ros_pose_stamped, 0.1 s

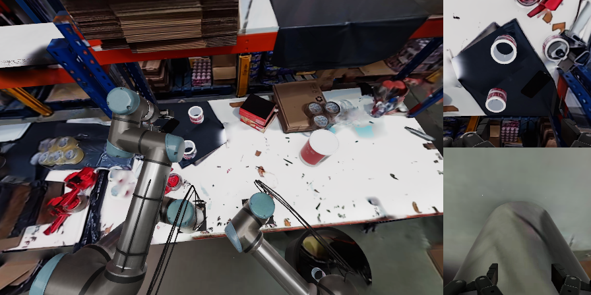R -555 -621 361, 58 -4 -82, 7 100 0, 70. L 372 236 1171, 49 -1 -87, 3 100 1, 87. Camera -146 -6 1815, 47 -2 -88, -9 -100 -2
right_pose: {position: {x: -0.5547, y: -0.6215, z: 0.3611}, orientation: {x: 0.033, y: 0.952, z: -0.010, w: 0.303}}
right_gripper: {position: 0.0697}
left_pose: {position: {x: 0.3719, y: 0.2357, z: 1.1715}, orientation: {x: 0.013, y: 0.968, z: -0.001, w: 0.252}}
left_gripper: {position: 0.0875}

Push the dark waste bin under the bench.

right_pose: {position: {x: -0.5291, y: -0.6269, z: 0.3101}, orientation: {x: 0.022, y: 0.946, z: -0.007, w: 0.324}}
right_gripper: {position: 0.0699}
left_gripper: {position: 0.0876}
